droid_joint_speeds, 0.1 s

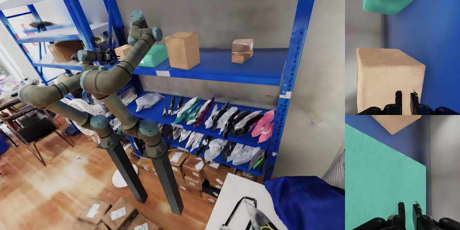R joints 83 -105 88 -116 -68 89, 536 -45 140, 67 29 -68, 72 -7 69, 14. L joints 82 -119 122 -160 -94 -89, 483 258 64, 89 -20 -41, -41 6 -91, 13. Camera -687 -790 470, 70 40 -59, 36 -91 -19

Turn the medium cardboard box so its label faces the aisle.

[0.13, 0.12, -0.13, 0.07, -0.05, 0.13, 0.90, 0.07, 0.06, -0.01, -0.09, 0.05, 0.03, 0.90]
